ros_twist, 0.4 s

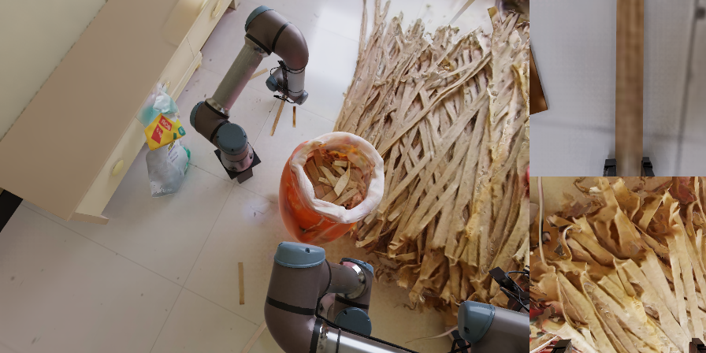R 377 -457 727, 49 -2 -87, -1 100 -3, 87. L 480 675 13, 0 0 -100, -63 78 0, 21. Camera -113 -28 1490, 14 22 -97, 85 -53 0

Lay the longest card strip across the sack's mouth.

right_twist: {linear: {x: 0.000, y: 0.000, z: 0.000}, angular: {x: 0.00, y: 0.00, z: 0.00}}
right_gripper: {position: 0.087}
left_twist: {linear: {x: 0.000, y: 0.000, z: 0.002}, angular: {x: 0.00, y: 0.00, z: 0.00}}
left_gripper: {position: 0.000}
